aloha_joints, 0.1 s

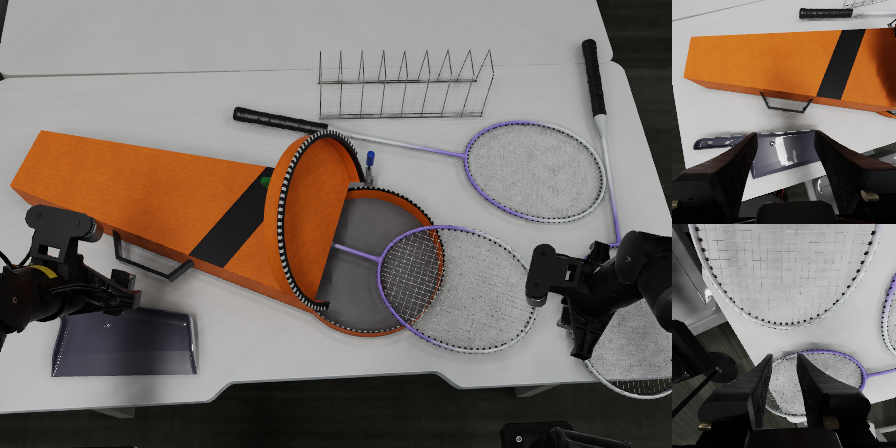R joints -13 80 -38 1 52 -86, 199 -358 87, -1 2 -100, 92 -38 -2, 29. L joints 4 68 -38 -12 41 22, 257 286 166, 45 -12 -89, -25 -97 0, 72. Camera -1 6 908, 39 -4 -92, -5 -100 2
[0.073, 1.186, -0.661, -0.202, 0.712, 0.385, 0.72, -0.222, 1.401, -0.655, 0.024, 0.908, -1.492, 0.29]

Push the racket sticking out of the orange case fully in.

[0.073, 1.186, -0.661, -0.202, 0.712, 0.385, 0.72, -0.202, 1.482, -0.588, 0.029, 0.755, -1.480, 0.30]
